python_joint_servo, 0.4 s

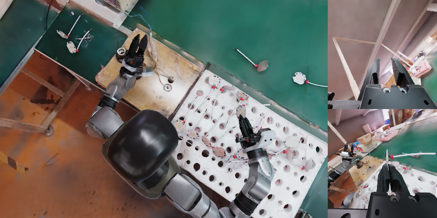R joints -8 -58 -13 -14 70 39 41, 290 -150 187, 57 80 -18, 72 -59 -36, 2. L joints 5 18 17 -11 51 -20 38, 272 255 226, 72 13 68, 68 -31 -67, 25. Camera 41 -37 987, 13 11 -98, 66 -75 0
right.servo_j([-0.144, -1.011, -0.235, -0.237, 1.227, 0.676, 0.714])
right.gripper.move(0.002)
left.servo_j([0.084, 0.308, 0.300, -0.193, 0.887, -0.341, 0.663])
left.gripper.move(0.025)

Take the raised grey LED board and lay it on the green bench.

right.servo_j([-0.579, -0.724, 0.023, -0.051, 1.549, 0.894, 0.456])
right.gripper.move(0.000)
left.servo_j([0.039, 0.489, 0.177, -0.274, 1.131, -0.424, 0.550])
left.gripper.move(0.026)
